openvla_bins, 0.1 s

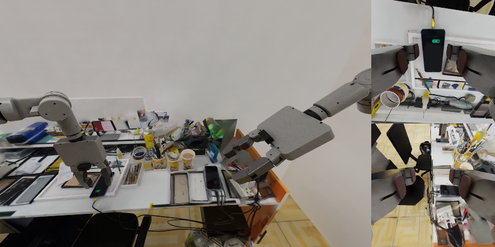R 174 158 475, -71 62 34, -1 -49 87, 101. L -445 310 652, 1 87 49, -99 7 -11, 87. Base. Camera 635, -1 -87 -49

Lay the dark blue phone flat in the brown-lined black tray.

128 128 128 128 128 128 255 128 130 129 128 128 128 215 128 128 128
